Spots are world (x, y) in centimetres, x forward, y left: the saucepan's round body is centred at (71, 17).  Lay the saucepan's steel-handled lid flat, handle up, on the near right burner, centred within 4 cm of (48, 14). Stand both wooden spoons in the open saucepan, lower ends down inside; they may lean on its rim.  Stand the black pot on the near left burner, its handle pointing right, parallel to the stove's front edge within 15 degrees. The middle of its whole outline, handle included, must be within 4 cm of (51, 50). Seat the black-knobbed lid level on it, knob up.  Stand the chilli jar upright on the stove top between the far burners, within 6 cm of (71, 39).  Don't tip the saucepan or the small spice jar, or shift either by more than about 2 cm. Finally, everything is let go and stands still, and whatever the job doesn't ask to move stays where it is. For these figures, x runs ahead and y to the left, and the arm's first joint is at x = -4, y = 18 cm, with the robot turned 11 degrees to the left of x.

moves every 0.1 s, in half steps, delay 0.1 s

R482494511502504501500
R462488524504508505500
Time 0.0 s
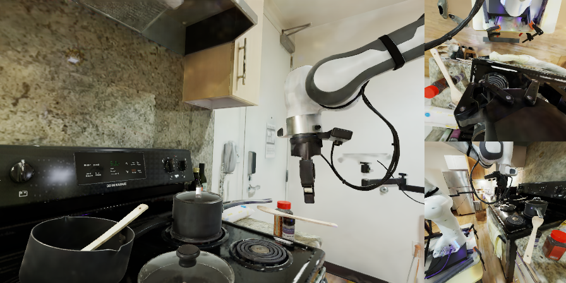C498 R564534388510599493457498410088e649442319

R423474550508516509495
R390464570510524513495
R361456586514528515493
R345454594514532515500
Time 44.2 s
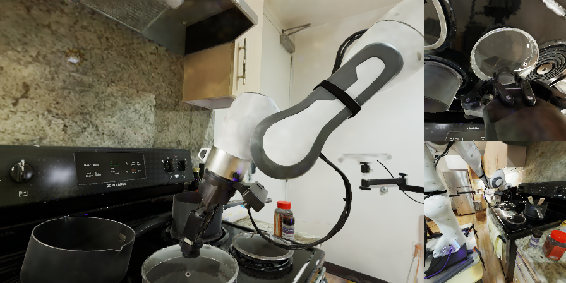C498 R490550367465593509471498404052e614444330

R446298495492490504490
R395356507492490504490
R353412513492490501490
R323460520490490500490
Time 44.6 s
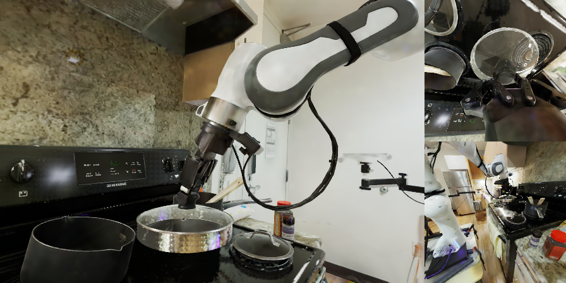C498 R482527367463593506473495404052e615444329

R300484523491490498490
R300490523490490500490
R308484523492490501490
R334472518492492501490
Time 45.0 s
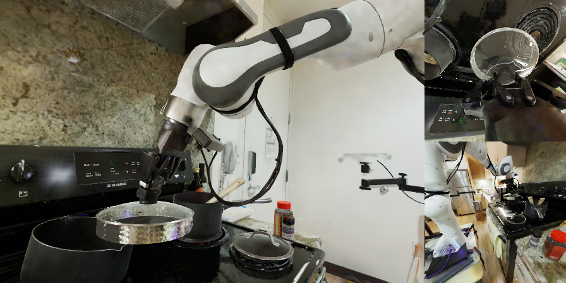C498 R458531371464593502474492404052e596453336

R356462515493492502490
R390456507495492504490
R415452504495494504490
R444452498496494502490
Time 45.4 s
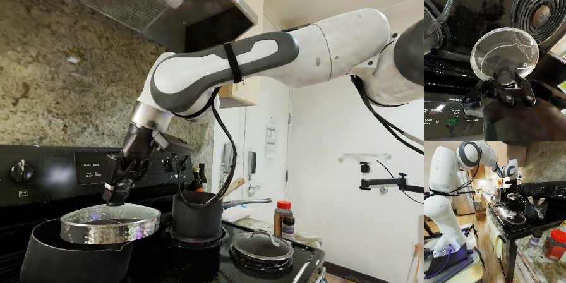C498 R442533373465593500476490403052e581464340

R464450495496494502490
R478450493498494503490
R486450492
R492452491
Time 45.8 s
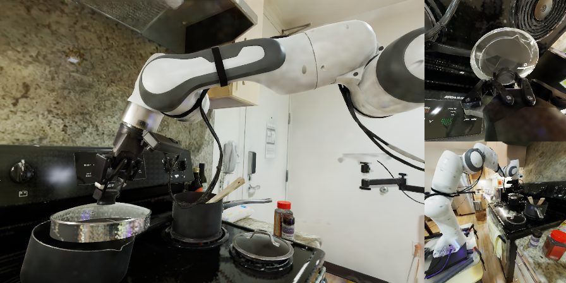C498 R438533374464593499476490403052e577468342

R493454490
R494458491
R496470495
R500486497
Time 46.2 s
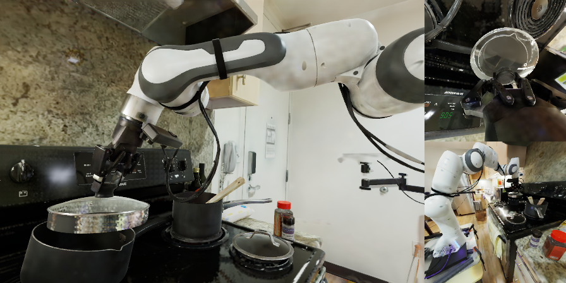C498 R437527373463593498478489403052e577468342

hold
R503504500
R502506501
R502504501
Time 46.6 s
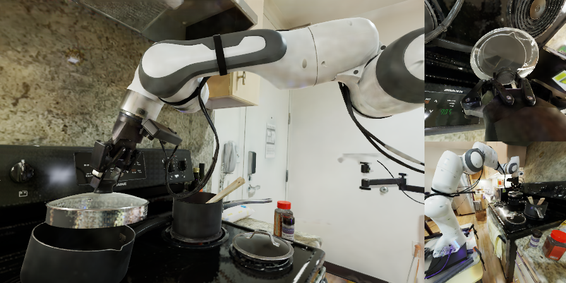C498 R437526373463593497479489403052e577468341

R502504501
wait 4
R494508501
R487518500498500499490
R480524500
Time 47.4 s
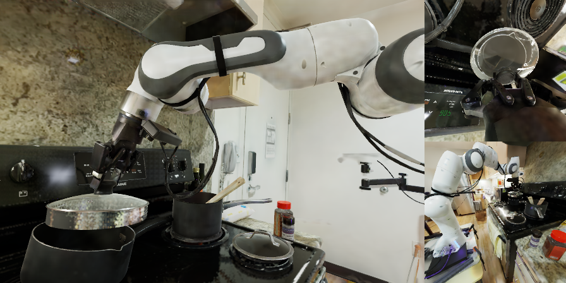C498 R437527373464593497479489403052e577469342

R473528500
R467528500
R463524500500500500490
R462524501
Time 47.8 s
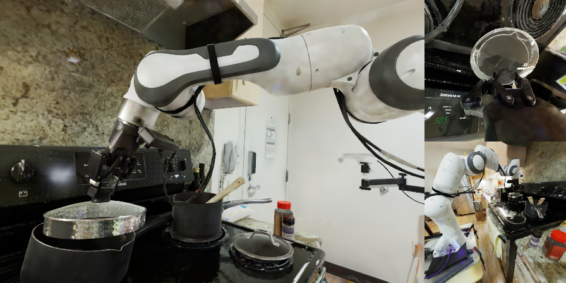C498 R435532373465594497479488403052e574472342

R462522501500500503490
R470524500501502508490
R477526500503502512490
R485526496506502519490
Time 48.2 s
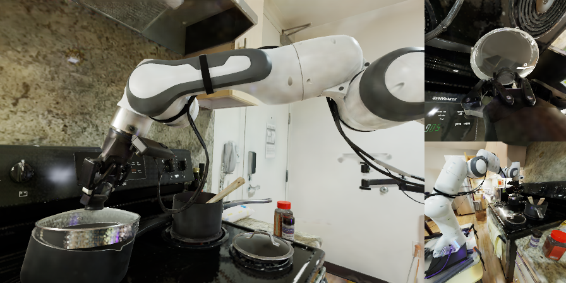C498 R431536373463593497479488403052e572475343

R498530493506502522490
R508528489506502522490
R520522487506500522490
R524510488504500515490
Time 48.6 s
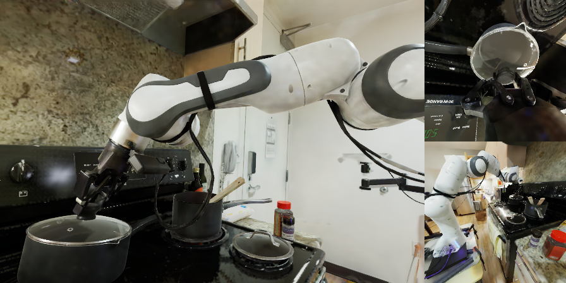C498 R427542373452588500479489403052e573473342

R528506489502500507490
R527506488
R523506490
R520506490500498500528
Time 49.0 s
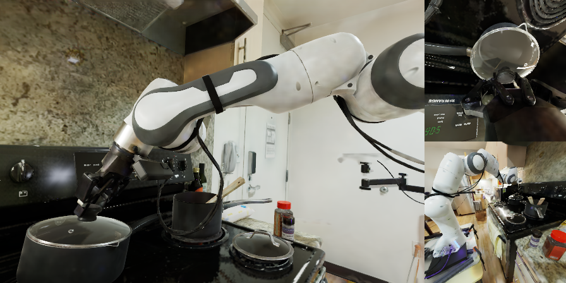C498 R429542373450586501479489403052e575470341

R517506490500498500528
R516506492500498500528
R514506495498498499521
R510508497498500499511
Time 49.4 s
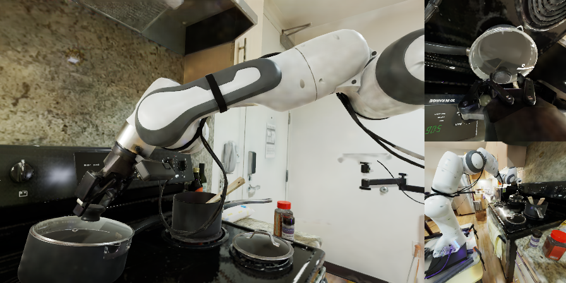C498 R430541372449586501480489403078e577468341

R504508501
R500506503
R498504503
R496502502
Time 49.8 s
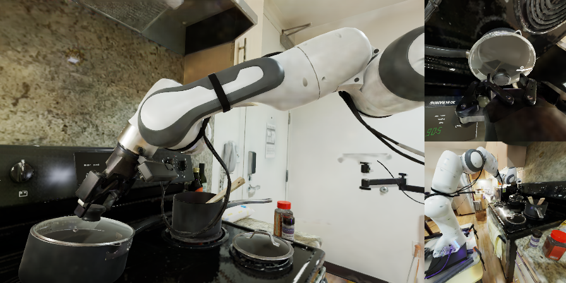C498 R432542372450586501479489403080e577467341

R494500501
R494500501
R494500501
R494500501
R494500501
R494500501
R494500501
R494500501
R494500501
R494500501
R494500501
R494502501
R496502502
R497504500
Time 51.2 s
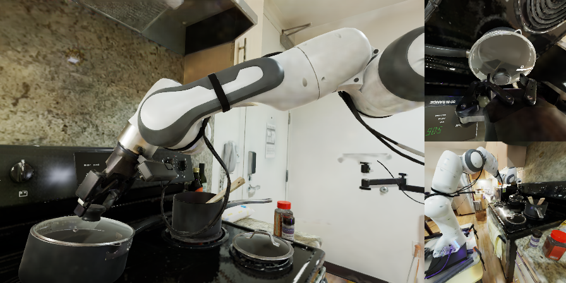C498 R431542372449586501479489403080e577468341

hold
hold
hold
hold
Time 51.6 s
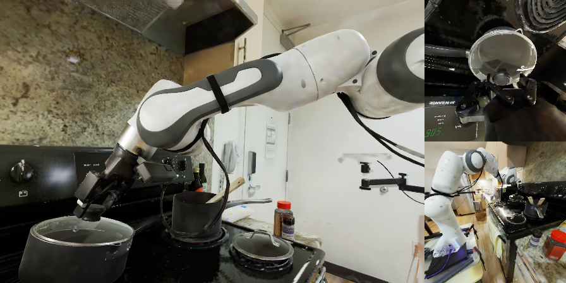C498 R431542372449586501479489403080e577468341

hold
R510478500
R517458500
R532446511504488498500
R549438522505478496500
R562458544513452492494
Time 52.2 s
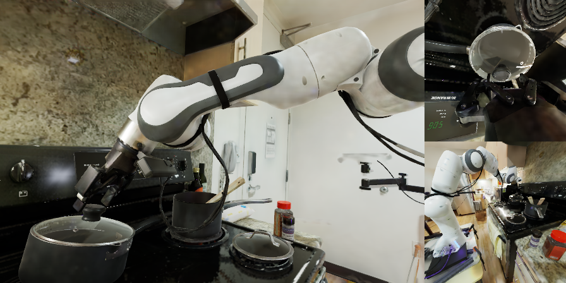C498 R431537373448585500482490402080e578467342

R570478560520430490494
R570502570524416491490
R564518571526408492495
R554526561528404493492
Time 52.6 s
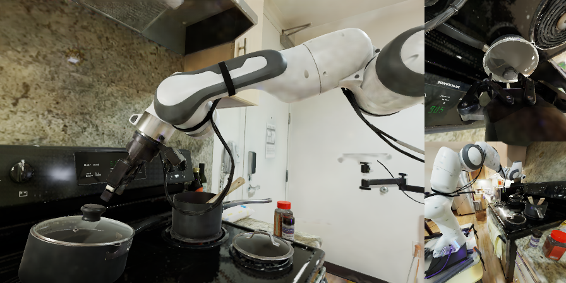C498 R440535384453588493518501402068e582466348

R542528551528402493495
R530530543525408494491
R523530540524412495500
R518528539521424496494
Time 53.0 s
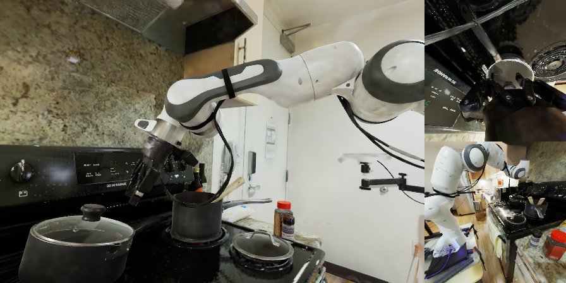C498 R447539392462591485559511420059e582469355

R515524536518434496500
R511518528515450496500
R509512522512462497500
R506506512508476499500
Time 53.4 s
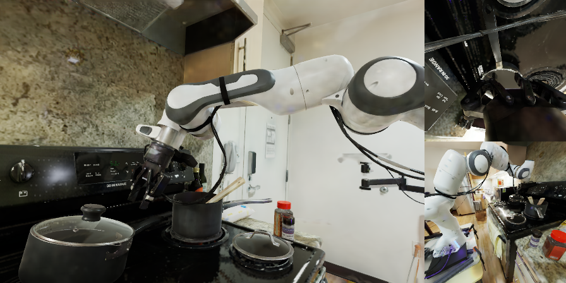C498 R449543396467593482578516440056e580473359

R504502505504484498500
R505500504504490498500
R506500502502492497500
R508500503502492497500
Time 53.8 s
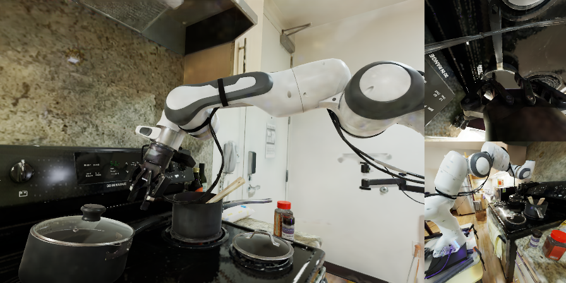C498 R449543397468593482580517443056e580475360

R508502503502492497500
R505500504
R503502502
hold
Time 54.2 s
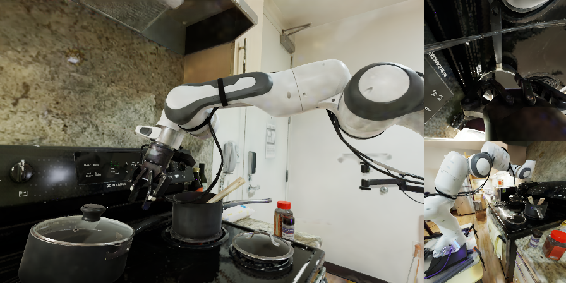C498 R449543397469593482582516445056e579475360

hold
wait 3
R498518509500498500500
R495538516500494500500
R491566526500490500500
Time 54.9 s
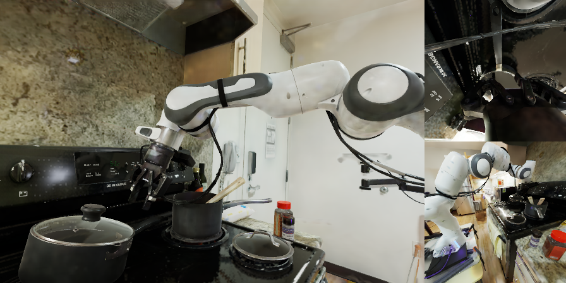C498 R450544398470594481583516447056e579477361

R484586531500488500500
R478590523502490501500
R472588514500494503500
R468574503
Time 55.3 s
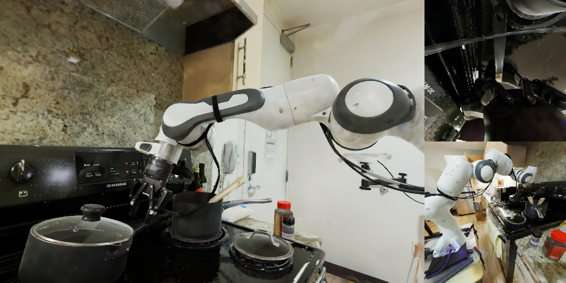C498 R449558401473594479586514452056e576483363

R464562495
R466544495
R469532492505502504500
R475518496505502504500
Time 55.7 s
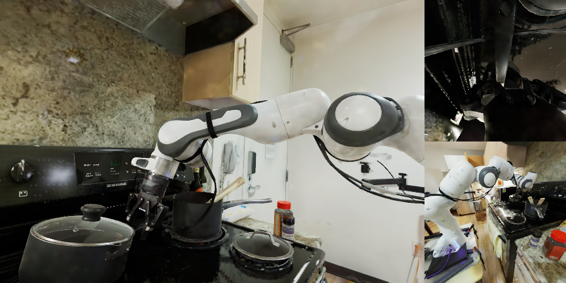C498 R447567400473594478587514452056e573488365

R478506499505502504500
R483502502505502504500
R485500504505502504500
R486500502505502504460
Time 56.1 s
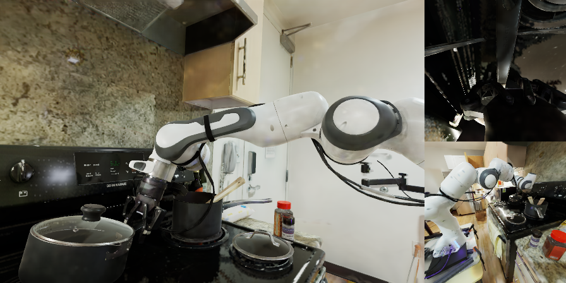C498 R446567400472594478587514452056e573490365

R487502500503502502460
R488502499503502502460
R493504500503502502460
R499504502503502500467
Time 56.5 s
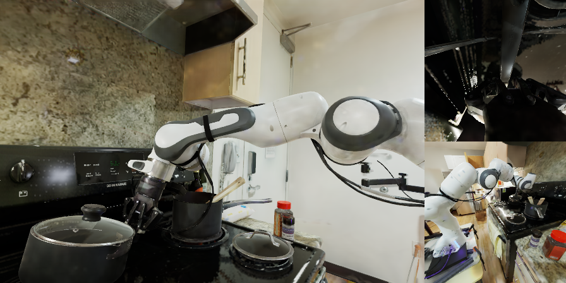C498 R444567400471593479586517452026e572490364

R502504501501502498474
R502504501501502498474
R502504501501502498474
R502504501
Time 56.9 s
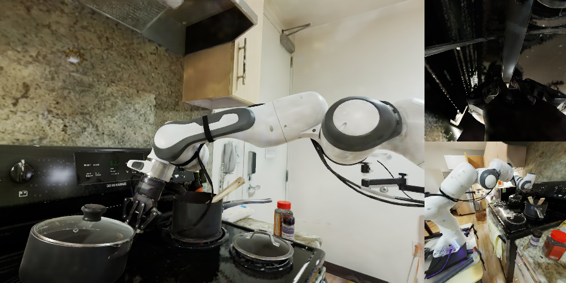C498 R444567400471593480586517453026e572490364

R502504501
R502504501
R502504501
R502504501
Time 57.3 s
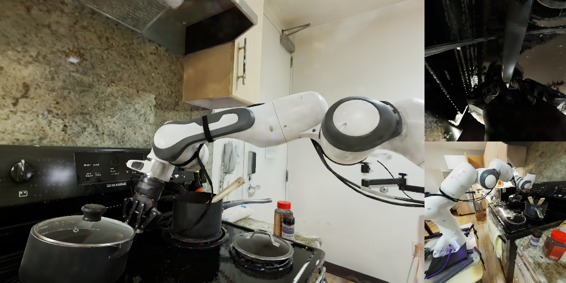C498 R444567400471594480586517453026e571490363

R502504501
R503504500
R503504500
R503504500
R503504500
R503504500
R503504500
R501488496507502498490
R498474489515504494490
R497460480523504492490
R497448470527502490490
R504442451521502488490
R512442434512504487490
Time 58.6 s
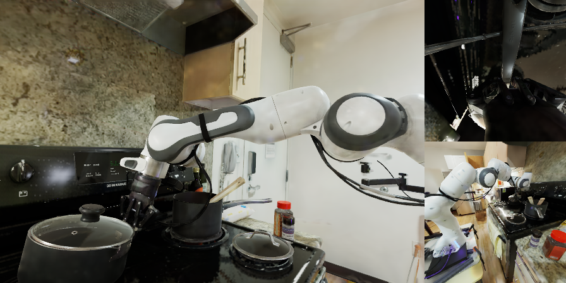C498 R442564399475597493587519454026e570488359

R530454413498506479490
R547462400489506474490
R564468398484508471490
R573470402481508468490
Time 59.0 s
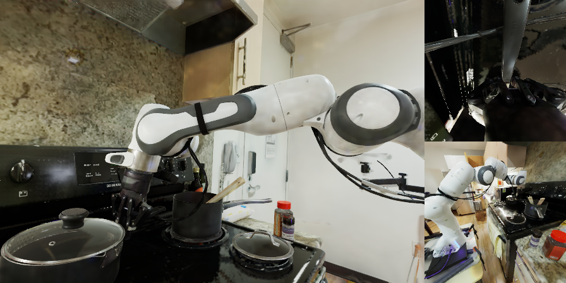C498 R445561386485599493587510451026e569485354

R588474409480508467490
R600476410478508466490
R610476410479508472490
R618476409481506476490
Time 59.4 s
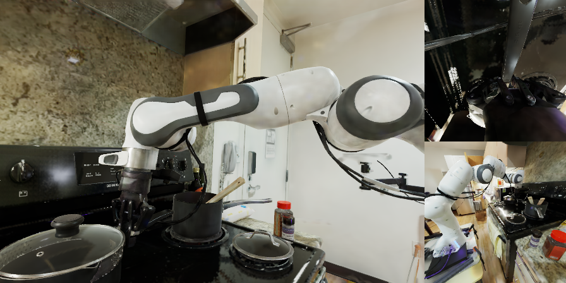C498 R453561376497599487584495446026e570481351

R628474406486504482490
R638474403488502486490
R642476401490502490490
R643474402492502494490
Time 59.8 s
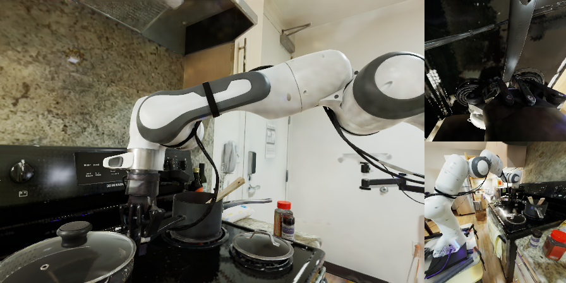C498 R463560367502599484582489444026e577472348

R642480407496502499490
R638486409499500504490
R620490423502500507490
R605496436504500511490
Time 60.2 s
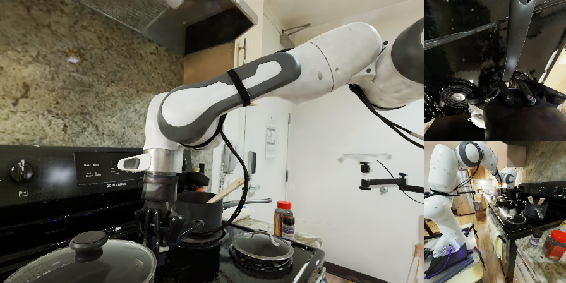C498 R475560357500599484581491443026e587460343

R582494454504498508490
R564494468
R551494476
R540494480
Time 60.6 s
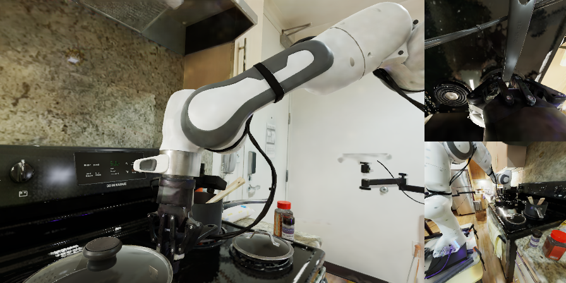C498 R481560353496599487581496442026e594454339

R534494481
R530494483
R524494485
R514494491
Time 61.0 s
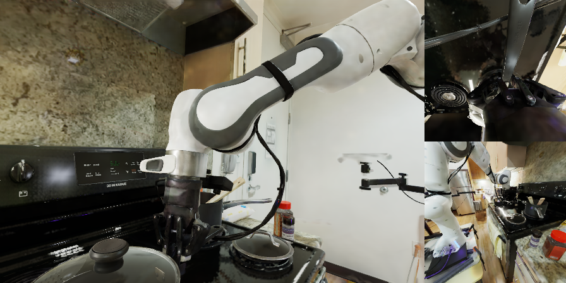C498 R485560352497599486581495442026e597452338

R504494495
R497494500
R493494502
R492494501
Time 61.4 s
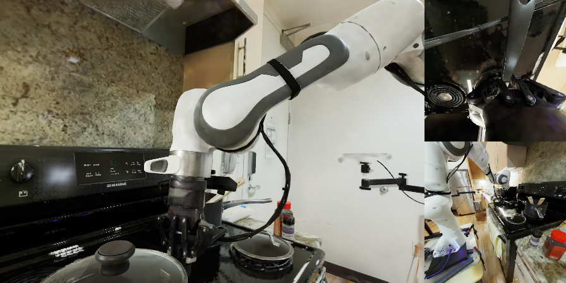C498 R487560351497599486582494443026e598451337

R492494501
R492494501
R492496501498500499530
R492496501498500499530
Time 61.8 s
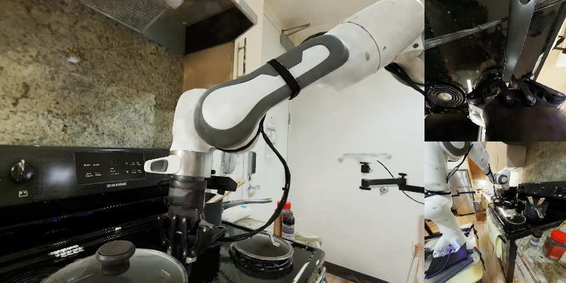C498 R487560351497599486582495443026e598451337

R493496500498502499530
R499502502500502497520
R504488505500502497511
R507470508
